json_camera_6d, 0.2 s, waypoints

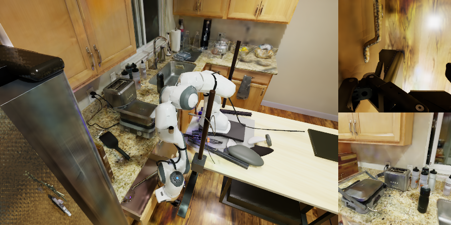R -16 559 1051, -15 72 68, 91 38 -19, 85. Camera 964, 0 -77 -64
{"arm": {"position": [-0.016, 0.559, 1.051], "rotation": [0.395, -0.588, 0.706, 0.905, 0.379, -0.192], "gripper": 0.085}}

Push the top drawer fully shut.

{"arm": {"position": [-0.113, 0.559, 1.092], "rotation": [0.394, -0.594, 0.702, 0.844, 0.536, -0.020], "gripper": 0.085}}
